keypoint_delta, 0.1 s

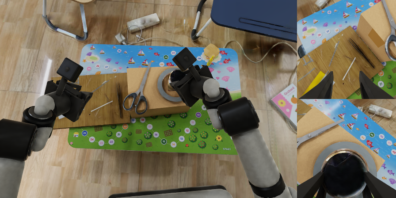R 88 575 243, -46 73 50, 73 -1 68, 44. L -183 553 197, 33 77 55, 85 0 -52, 37. Base. Camera 732, 0 95 31, 100 0 0

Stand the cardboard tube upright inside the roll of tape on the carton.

R500505500503499505495499498 L500500500504500498496500502 B500500500
